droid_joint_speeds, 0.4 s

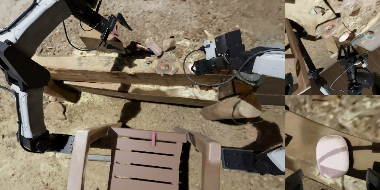R joints 24 109 70 -21 0 4, 416 -246 59, 47 20 -86, 35 -94 -3, 73. L joints -21 139 140 -69 47 -76, 455 127 183, -2 -77 -64, 73 -45 52, 92. Camera 60 1 564, 34 6 -94, 8 -100 -4

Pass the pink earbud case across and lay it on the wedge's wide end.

[0.00, 0.04, 0.00, 0.04, 0.00, 0.00, 0.24, -0.01, -0.02, -0.08, 0.09, 0.01, -0.04, 0.06]
